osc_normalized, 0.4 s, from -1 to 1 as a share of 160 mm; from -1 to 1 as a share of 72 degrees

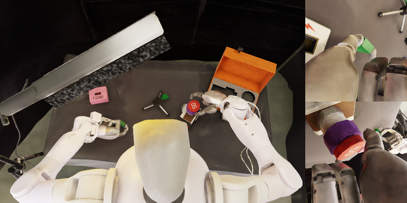R 412 -174 122, -15 55 -82, -97 -25 1, 74, tips -49 -61 200, -46 -148 198, -18 -80 97, 2 -80 89, 20 -86 80. L 328 201 64, 74 -46 -50, -53 -85 0, 25, tips -38 85 195, -37 121 197, -16 78 99, 5 79 94, 23 83 83. Camera 9 25 1272, 34 2 -94, 3 -100 -1

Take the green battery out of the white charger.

[-0.051, 0.030, 0.131, 0.001, -0.002, 0.007, -0.63, -0.003, 0.006, 0.000, 0.000, 0.000, 0.000, 0.000, 0.000, 0.000, 0.000, 0.000, 0.000, 0.000, 0.000, 0.000, -0.012, -0.006, -0.079, 0.007, 0.012, -0.006, 0.03, -0.012, -0.021, 0.008, -0.005, 0.015, 0.004, 0.000, 0.000, 0.000, 0.000, 0.000, 0.000, 0.000, 0.000, 0.000]
